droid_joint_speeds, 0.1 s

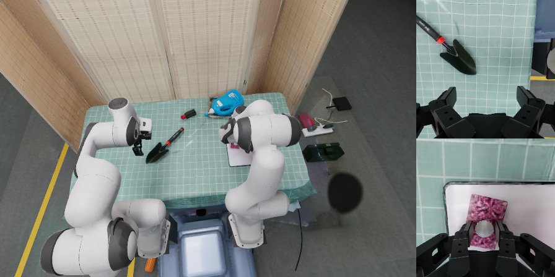R joints -8 16 5 -145 -5 161 -43, 455 -264 30, 0 0 -100, 0 -100 0, 33. L joints -1 -40 0 -154 1 113 44, 329 248 299, -2 1 -100, -100 1 2, 85. Camera -192 -47 1241, 49 -3 -87, -9 -100 -1

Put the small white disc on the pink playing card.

[-0.02, -0.05, 0.02, -0.01, 0.01, -0.04, -0.03, 0.47, 0.00, 0.00, 0.00, 0.00, 0.00, 0.00, 0.00, 0.00]
